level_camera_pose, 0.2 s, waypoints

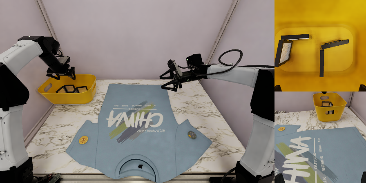R 145 348 505, -95 29 7, 8 2 100, 93. L -435 376 579, -1 94 35, 100 1 1, 94. Camera 561, 1 64 77, 100 -1 0
R536587376405529507508502600093 L391594395499594535600501501094

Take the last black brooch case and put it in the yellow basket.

R536587376405530507508502600094 L391598394500595531600500500094
